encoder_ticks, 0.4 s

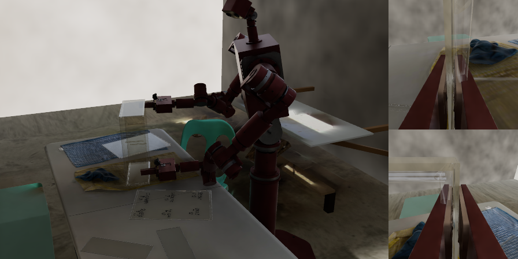R joints 133 -82 -131 -104 -32 54 50, 576 -149 304, 100 9 -2, 9 -100 -1, 2. L joints 41 101 32 -44 30 86 -134, 548 93 71, 99 9 -9, 9 -100 -1, 2. Base. Head 22 60. Camera 303 1953 951, 1 -94 -34, -100 -1 0
3559,1112,552,863,1679,2663,2617,2,2510,3193,2412,1547,2390,3023,525,2,0,0,2048,2303,2732

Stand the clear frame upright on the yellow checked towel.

3556,1117,550,866,1672,2649,2630,0,2512,3196,2417,1561,2391,3020,519,0,0,0,2048,2303,2732
